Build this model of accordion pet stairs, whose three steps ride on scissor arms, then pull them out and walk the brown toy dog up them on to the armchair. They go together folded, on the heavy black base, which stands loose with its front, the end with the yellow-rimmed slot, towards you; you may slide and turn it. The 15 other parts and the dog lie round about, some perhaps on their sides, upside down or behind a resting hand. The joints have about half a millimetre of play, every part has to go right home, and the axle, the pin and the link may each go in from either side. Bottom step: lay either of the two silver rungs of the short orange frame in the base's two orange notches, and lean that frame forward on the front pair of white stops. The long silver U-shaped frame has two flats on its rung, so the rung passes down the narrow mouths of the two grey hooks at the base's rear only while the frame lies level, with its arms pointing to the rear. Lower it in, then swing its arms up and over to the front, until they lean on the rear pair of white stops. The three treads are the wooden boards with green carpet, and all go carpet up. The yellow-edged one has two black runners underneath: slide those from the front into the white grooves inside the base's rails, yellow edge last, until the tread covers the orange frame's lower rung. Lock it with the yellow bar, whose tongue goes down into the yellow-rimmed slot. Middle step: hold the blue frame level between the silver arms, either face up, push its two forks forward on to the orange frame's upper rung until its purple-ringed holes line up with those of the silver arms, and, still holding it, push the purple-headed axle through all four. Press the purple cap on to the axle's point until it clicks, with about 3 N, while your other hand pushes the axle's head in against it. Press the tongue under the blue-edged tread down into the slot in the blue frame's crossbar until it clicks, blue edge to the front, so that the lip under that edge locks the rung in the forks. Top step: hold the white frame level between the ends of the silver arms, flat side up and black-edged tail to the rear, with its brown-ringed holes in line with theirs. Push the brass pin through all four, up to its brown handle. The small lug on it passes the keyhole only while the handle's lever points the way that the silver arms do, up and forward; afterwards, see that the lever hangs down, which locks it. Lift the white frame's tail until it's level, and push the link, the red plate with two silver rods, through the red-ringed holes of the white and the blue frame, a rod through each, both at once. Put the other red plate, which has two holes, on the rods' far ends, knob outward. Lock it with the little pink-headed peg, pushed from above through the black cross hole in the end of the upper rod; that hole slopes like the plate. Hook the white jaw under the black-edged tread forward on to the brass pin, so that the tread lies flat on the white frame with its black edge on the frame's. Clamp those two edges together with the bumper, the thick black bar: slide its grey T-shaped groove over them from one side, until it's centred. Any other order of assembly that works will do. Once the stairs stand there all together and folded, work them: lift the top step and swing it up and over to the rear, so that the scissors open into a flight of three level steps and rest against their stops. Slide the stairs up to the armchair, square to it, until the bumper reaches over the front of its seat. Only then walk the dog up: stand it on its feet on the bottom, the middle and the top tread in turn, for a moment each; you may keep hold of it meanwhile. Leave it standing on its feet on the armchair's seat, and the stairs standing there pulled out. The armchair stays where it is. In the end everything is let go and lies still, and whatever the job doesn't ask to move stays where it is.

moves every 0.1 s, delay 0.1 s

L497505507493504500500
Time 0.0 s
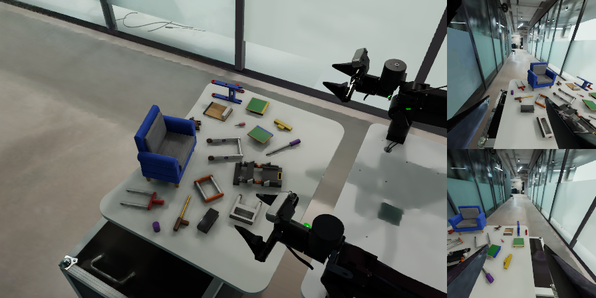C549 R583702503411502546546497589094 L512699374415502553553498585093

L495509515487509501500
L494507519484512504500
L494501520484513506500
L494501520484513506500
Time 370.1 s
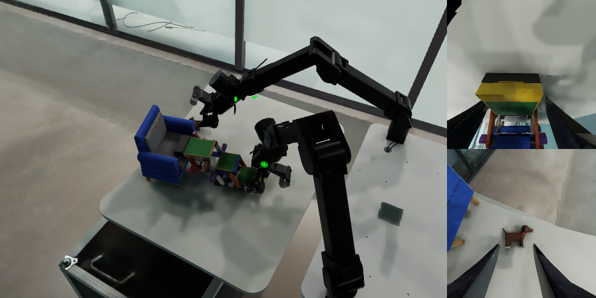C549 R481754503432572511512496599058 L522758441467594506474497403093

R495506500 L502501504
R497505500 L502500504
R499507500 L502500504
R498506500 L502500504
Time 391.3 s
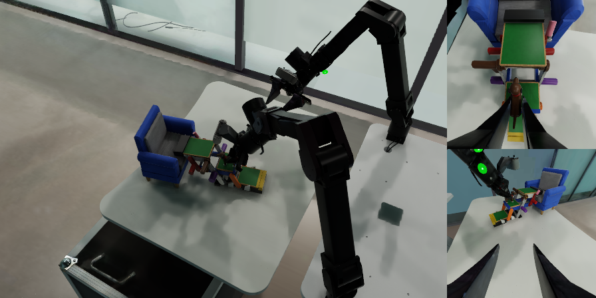C549 R541730493430531435432500573058 L502736441444582514527502596018

L498498510505500501490
L499500510505500501490
L500501509504501500490
L500501509504501500490
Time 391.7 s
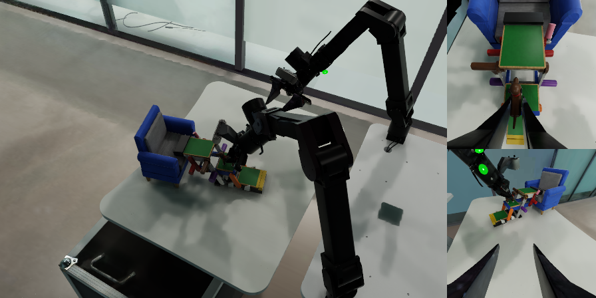C549 R541730493430531435432500573058 L501736442443581515527501596018

L501502508504501499490
L501501508504501499490
L502501508503501499490
L502501508503501499490
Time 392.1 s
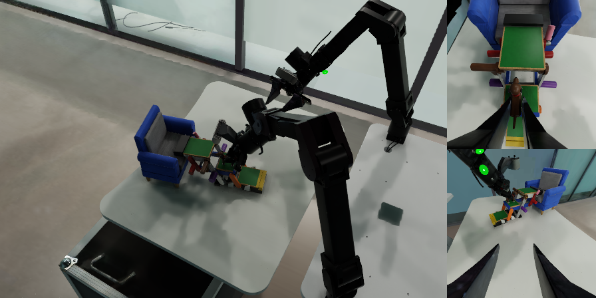C549 R541730493430531435432500573058 L501736442442580515527501596018

L502502507503501499490
L502501507503501499490
L502501507503501499490
L502501507503501499490
L502501507503501499490
L502501507503501499490
L502501507503501499490
L502501507503501499490
L502501507503501499490
L502501507503501499490
L502501507503501499490
L503491508503501499490
L503481508503502499490
L497462508503501498490
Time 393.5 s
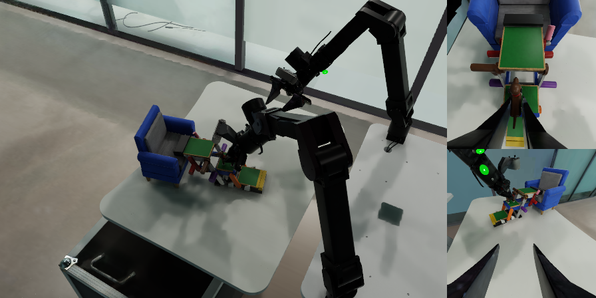C549 R541730493430531435432500573058 L501736442443581514527502596018

L488442511505501499490
L474448516506501501490
L466468516505500502490
L464484516503501501490
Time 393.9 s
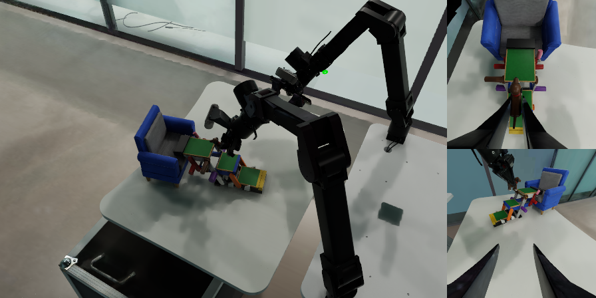C549 R541730493430531435432500573058 L495723444446583515527500596018

L478488513503501501490
L481490514505501502490
L481494517506502502490
L479496516505502502490
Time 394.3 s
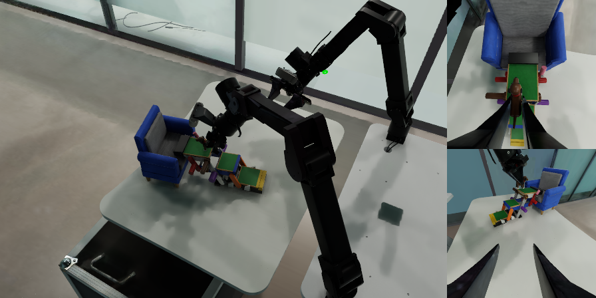C549 R541730493430531435432500573058 L487724446448585513527502596018

L479493515506500503490
L484492514506500503490
L489492513505501503490
L494494512505501503490
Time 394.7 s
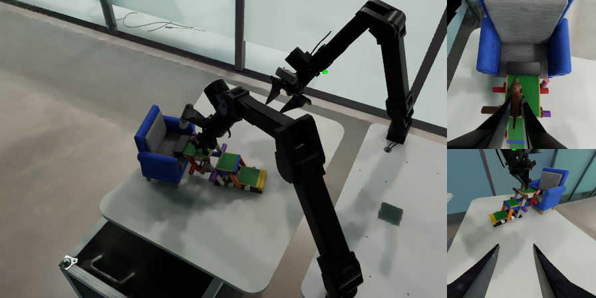C549 R541730493430531435432500573058 L480726447448584514527501596018

L496497510505501502490
L497496510505501502490
L499497510504501501490
L500498510504501501490
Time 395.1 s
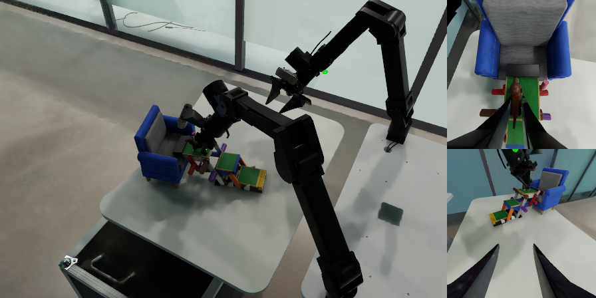C549 R541730493430531435432500573058 L479726448447584514527501596018

L500499509504501501490
L500500509504501501490
L500500509504501501490
L501501508504501500490
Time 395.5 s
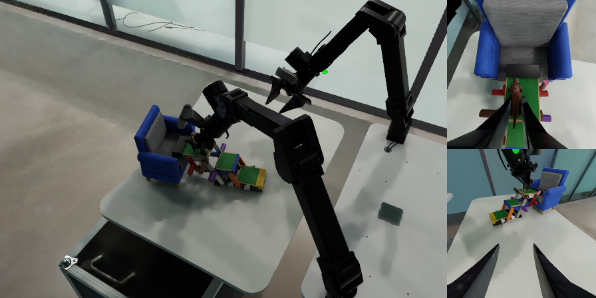C549 R541730493430531435432500573058 L478727448446583514526501596018

L502501508503502500490
L503501508503502499490
L503501508503502499490
L503501507503501499490
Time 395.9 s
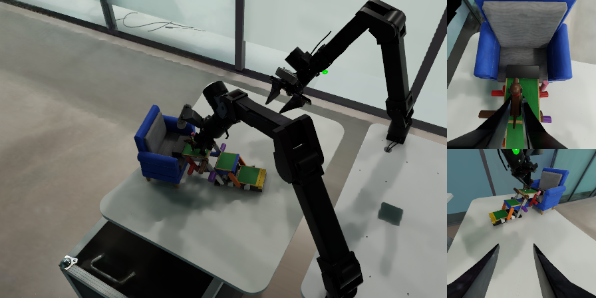C549 R541730493430531435432500573058 L478727448445582514526501596018

L503501507503501499490
L503501508503501499490
L503501508503501499490
L503501507503501499490
L503501507503501499490
L503501508503501499490
L503501507503501499490
L503501507503501499490
L503501508503502499490
L503501507503501499490
L503501507503501499490
L503501508503501499490
L502493507503501499490
L502484507503501499490
L493481509504505500490
L483479512505509502490
L471480515506513505490
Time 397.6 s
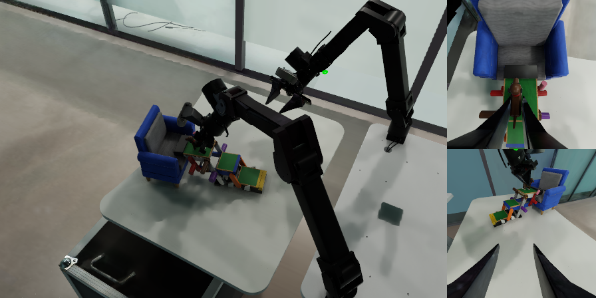C549 R541730493430531435432500573058 L478726449449585516531501595018

L466481516507514507490
L469483519507514507490
L480482517506509507490
L484484515506507506490
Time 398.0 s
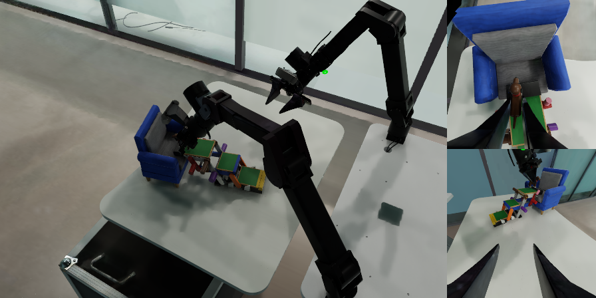C549 R541730493430531435432500573058 L467725450451584524544500590018

L485484517507508506490
L483484517507508506490
L483483514507506506490
L484484513507505506490
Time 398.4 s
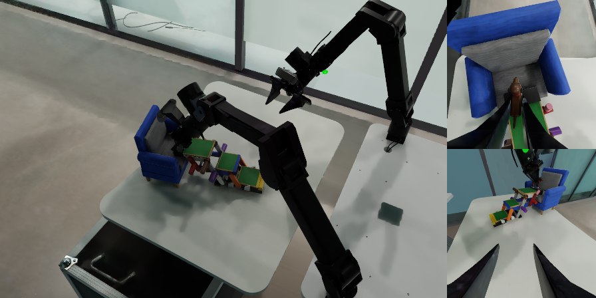C549 R541730493430531435432500573058 L464726453453583530552499586018

L489483513506504505490
L489483513506503505490
L489483512506503505490
L489483512506504505490
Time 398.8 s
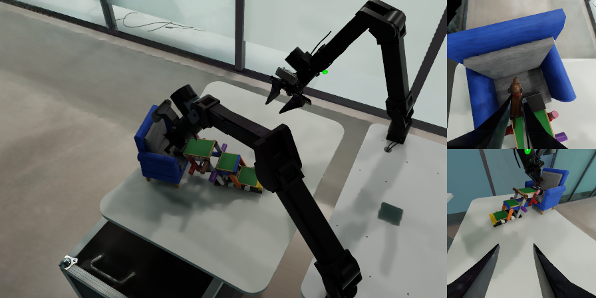C549 R541730493430531435432500573058 L460727453453582532555499584018

L490483512506504505490
L492483512506503505490
L494482511505502505490
L494482511505501505490
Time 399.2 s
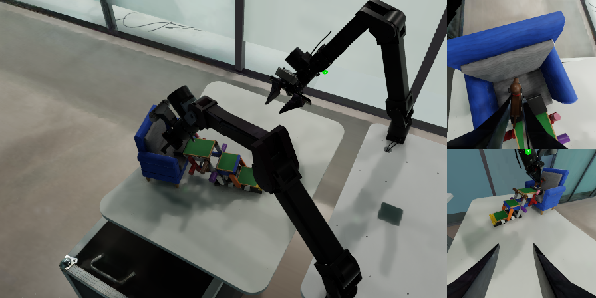C549 R541730493430531435432500573058 L459727454454582534557498582018

L495482510505500505490
L495482510506500505490
L496484509505500504490
L498487506503500503490
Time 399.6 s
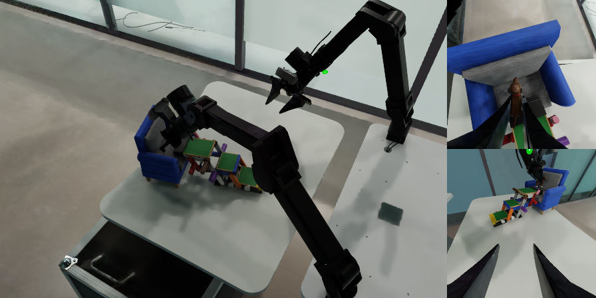C549 R541730493430531435432500573058 L458726455452580536558498582018

L499490503
L499494501
L498496500
L499499500
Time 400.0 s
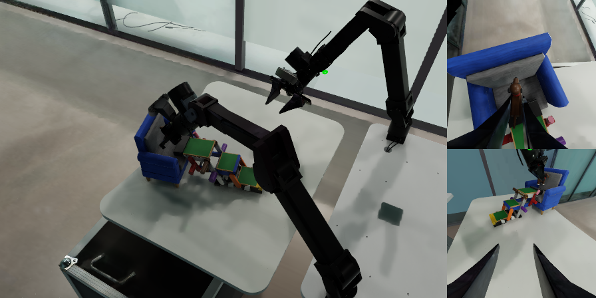C549 R541730493430531435432500573058 L458723456451578538558497581018

hold
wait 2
L498502500500507500490
L496503500500515501490
L497503501501520501490
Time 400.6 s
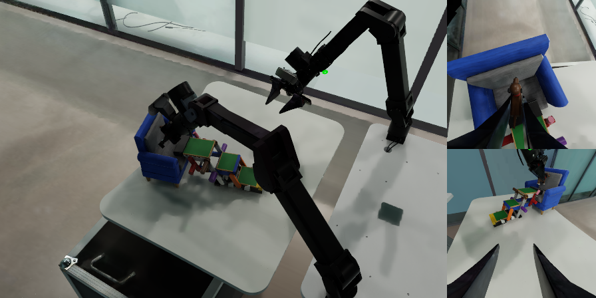C549 R541730493430531435432500573058 L457723457452578540562498578018

L495502500500521502490
L497501502500521502490
L498503503500522501490
L502512503500515500490
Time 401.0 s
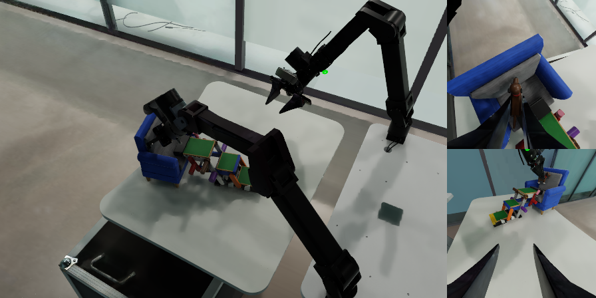C549 R541730493430531435432500573058 L454722456460576551578499562018

L505520501499508498490
L504518502499503498490
L502510504
L503512503
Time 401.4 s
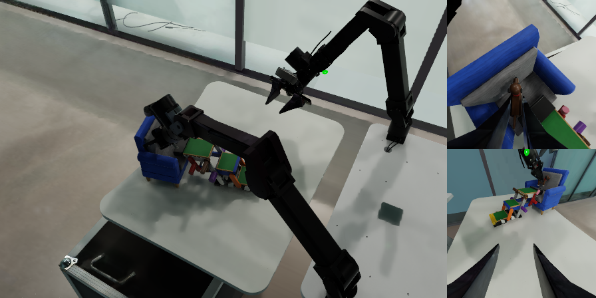C549 R541730493430531435432500573058 L454725456465577553583499555018

L503514502
L503514502
L503512503
L503512502
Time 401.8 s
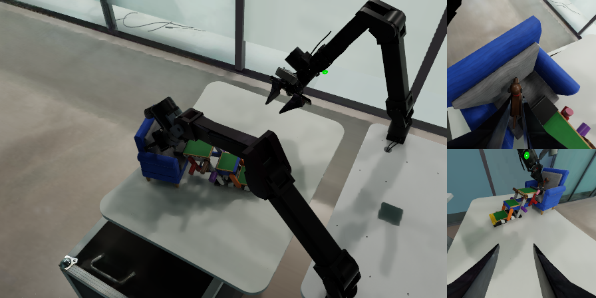C549 R541730493430531435432500573058 L454728456465577553583499555018

L503510502
L503508502
L503507502
L503507502
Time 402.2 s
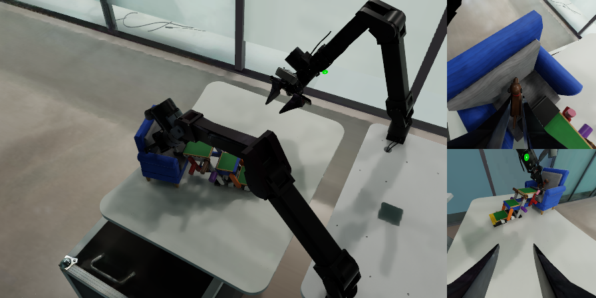C549 R541730493430531435432500573058 L454729456465577553583499555018

L503506502
L502505502
L502503501
hold
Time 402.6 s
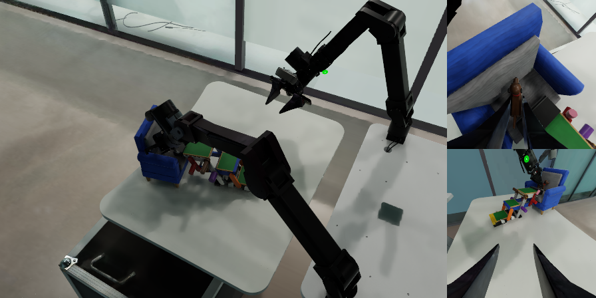C549 R541730493430531435432500573058 L455731457466577554584498555018

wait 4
L499501500
L499503500
L499505499
L499506499
L499505499
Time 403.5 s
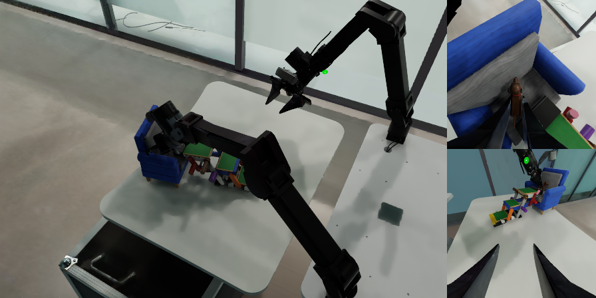C549 R541730493430531435432500573058 L455732457467577554584498554018

L498503500
L499503500
L499503499
L499503499
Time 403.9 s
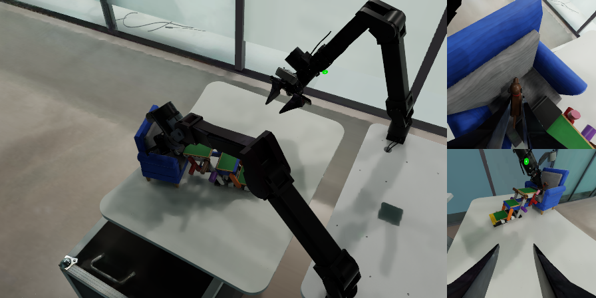C549 R541730493430531435432500573058 L455732457467577554584498554018

L499503499
L499502500
L499502499
hold
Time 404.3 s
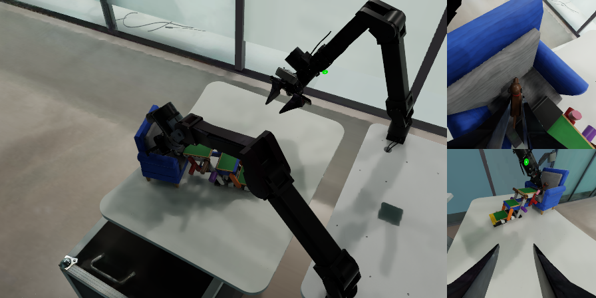C549 R541730493430531435432500573058 L455733457467577554584498554018

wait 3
L500501500500500500514
L500501500500500500511
L500501500500500500508
hold
hold
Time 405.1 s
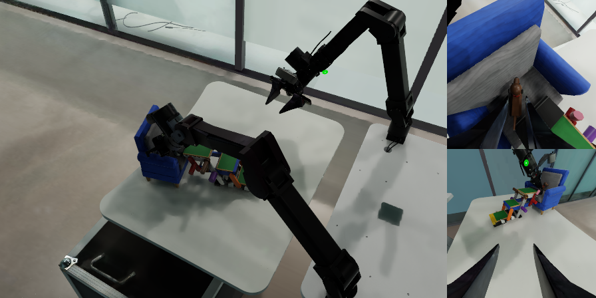C549 R541730493430531435432500573058 L455733457467577554584498554028

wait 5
L501496498
L502493496
L504487494
L505483493
L506479492
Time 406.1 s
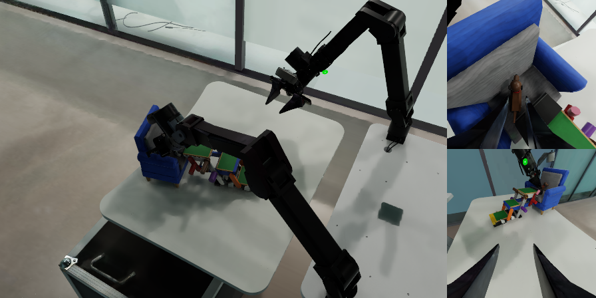C549 R541730493430531435432500573058 L456732456467577554584498554028

L507478490
L509474486
L510470484
L511472482500501500532
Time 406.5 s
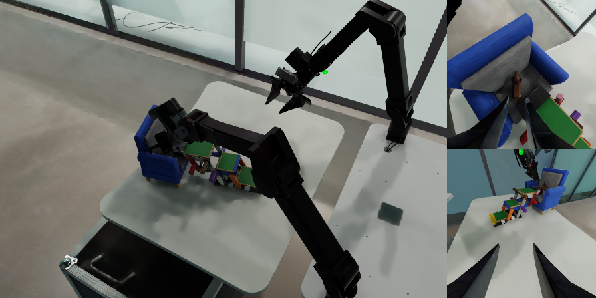C549 R541730493430531435432500573058 L459723452467577555584498554028

L513477481500502500532
L514481480499503499518
L514481480499504499500
L517488475499507500500
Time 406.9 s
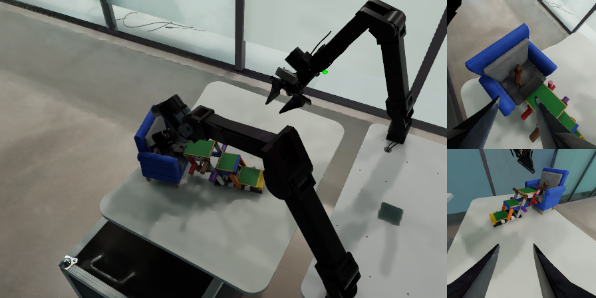C549 R541730493430531435432500573058 L463715445468577555586498552059

L521497470498509500500
L514499480499507501500
L512498483500507502500
L513498481500507501500
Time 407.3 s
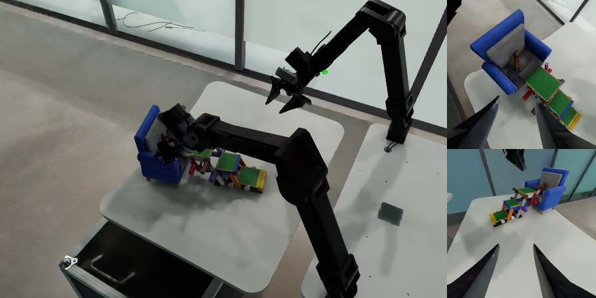C549 R541730493430531435432500573058 L468714435473578556589499545059

L514497482500508501500
L508497490500505501500
L507498491500504501500
L508499490500504500500
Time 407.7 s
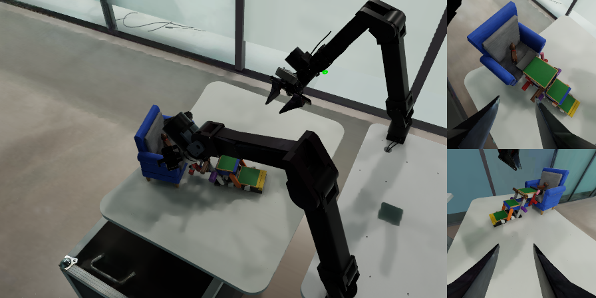C549 R541730493430531435432500573058 L472714429476578557592500539059

L508498491500505500500
L507498492500504500500
L508499493500503500500
L507499493500503499500
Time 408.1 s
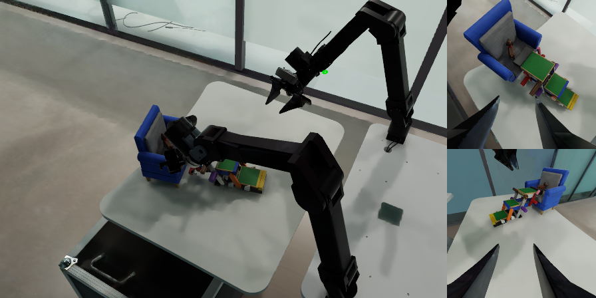C549 R541730493430531435432500573058 L475714426479578558594500534059

L506499494
L507499493499503499500
L506499495
L505499497
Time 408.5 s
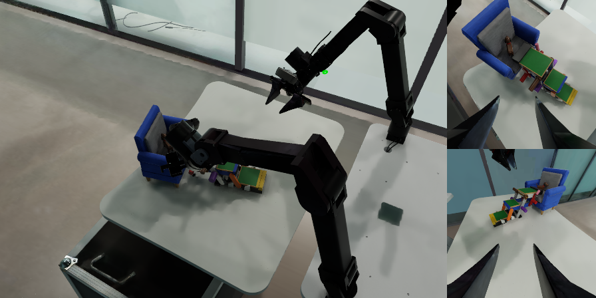C549 R541730493430531435432500573058 L476714424480579559595501532059

L503500499
L503499499
L503499499
L503499499
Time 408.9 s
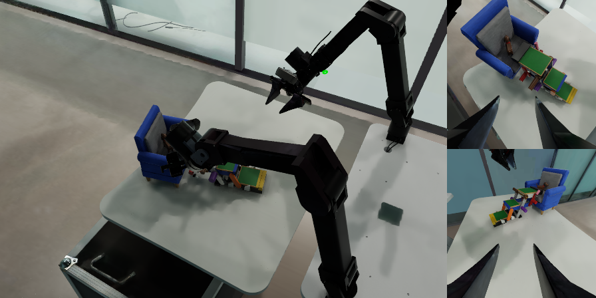C549 R541730493430531435432500573058 L477714424481579558595501531059

L502499500
hold
hold
hold
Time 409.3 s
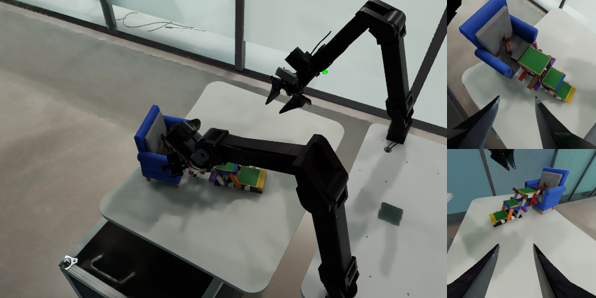C549 R541730493430531435432500573058 L477714423481579558595500531059

hold
hold
hold
hold
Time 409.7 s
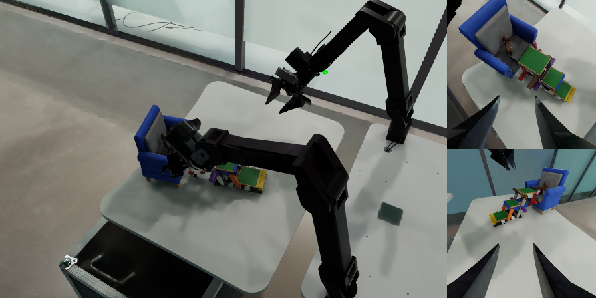C549 R541730493430531435432500573058 L477714423481579558595500531059

hold
hold
hold
hold
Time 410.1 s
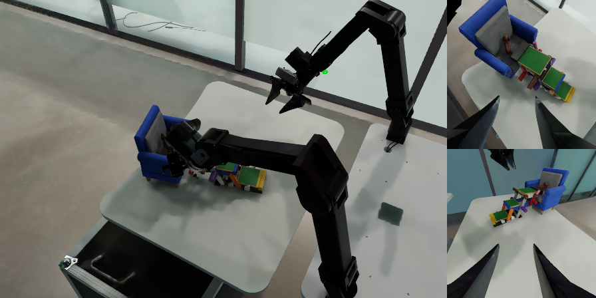C549 R541730493430531435432500573058 L477714423481579558595500531059

hold
hold
hold
hold
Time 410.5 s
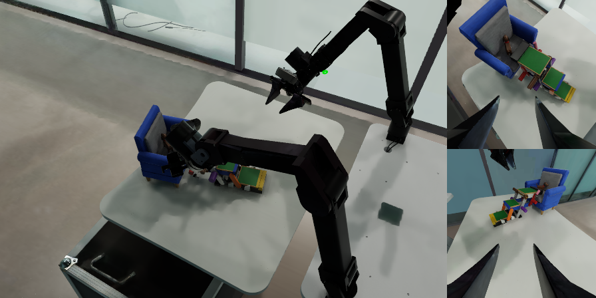C549 R541730493430531435432500573058 L477713423481579559595500531059

done
